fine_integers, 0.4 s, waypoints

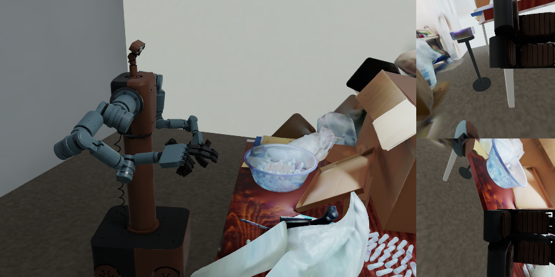R 372 -520 191, 39 44 -81, -81 59 -6, 144, tips -79 -43 124, -125 -203 93, -100 -216 88, -14 -82 61, 6 -92 52. L 361 373 -130, 81 34 -47, 33 -94 -11, 147, tips -81 47 121, -118 211 87, -92 222 82, -12 83 61, 8 92 53. Base. Camera 540 -2073 873, -7 94 -34, 100 7 0
37214,-51995,19107,-11723,22535,3018,14383,-7928,-4256,12373,-12495,-20319,9264,-9973,-21595,8758,-1423,-8159,6129,550,-9156,5228,36086,37252,-13002,-24599,-3423,-14462,14654,-8112,4716,12059,-11817,21051,8674,-9228,22221,8217,-1215,8255,6104,830,9163,5280,0,0,0

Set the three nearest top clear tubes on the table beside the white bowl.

37216,-52011,19098,-11716,22553,3005,14391,-7869,-4268,12363,-12505,-20333,9248,-10012,-21653,8692,-1424,-8178,6174,552,-9172,5274,36077,37226,-13014,-24607,-3427,-14459,14604,-8080,4694,12060,-11818,21053,8671,-9233,22230,8206,-1215,8256,6105,830,9168,5293,1923,263,187
